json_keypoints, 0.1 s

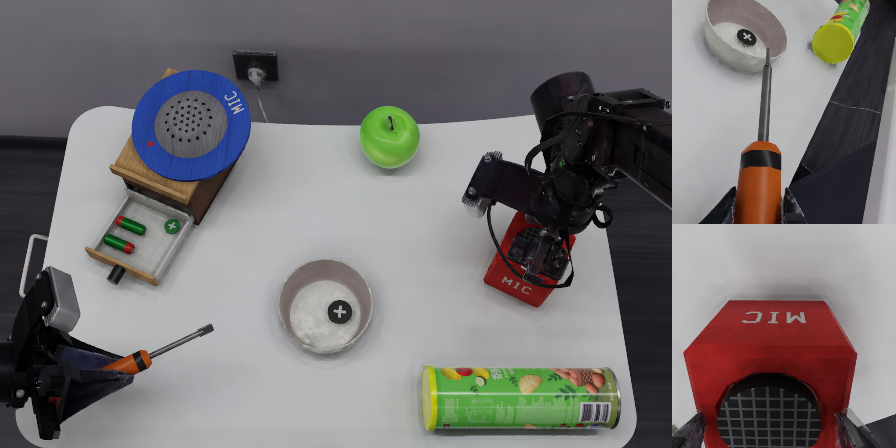R 358 -252 90, -1 0 -100, 89 -46 -1, 63. L 199 206 125, 15 -86 -49, -78 -41 48, 20. Camera 7 0 865, 43 -2 -90, 0 -100 2
{"right": {"points": [359.4, -251.9, 209.8, 321.2, -233.2, 90.1, 395.0, -271.5, 89.4]}, "left": {"points": [180.7, 309.2, 183.5, 183.0, 197.9, 134.4, 214.0, 214.2, 115.2]}}

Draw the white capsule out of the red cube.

{"right": {"points": [358.8, -252.6, 212.2, 319.8, -232.9, 92.7, 394.2, -272.8, 91.7]}, "left": {"points": [180.7, 309.2, 183.5, 190.7, 201.9, 129.7, 206.3, 210.1, 120.0]}}
